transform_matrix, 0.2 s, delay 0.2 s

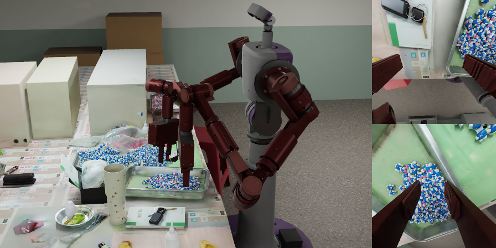R 435 111 92, 8 11 -99, -72 -68 -13, 34. L 380 393 151, 2 -2 -100, -4 -100 2, 92. Camera 526 1772 852, -10 -93 -34, -99 11 0
right matrix: 0.687 -0.722 0.080 0.435 -0.726 -0.679 0.106 0.111 -0.023 -0.131 -0.991 0.092; gripper: 0.034
left matrix: 0.999 -0.037 0.017 0.380 -0.036 -0.999 -0.022 0.393 0.017 0.021 -1.000 0.151; gripper: 0.092

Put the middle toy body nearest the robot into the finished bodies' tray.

right matrix: 0.959 -0.283 0.016 0.410 -0.283 -0.958 0.040 0.010 0.004 -0.043 -0.999 0.098
left matrix: 0.999 -0.036 0.017 0.380 -0.036 -0.999 -0.021 0.393 0.018 0.021 -1.000 0.151
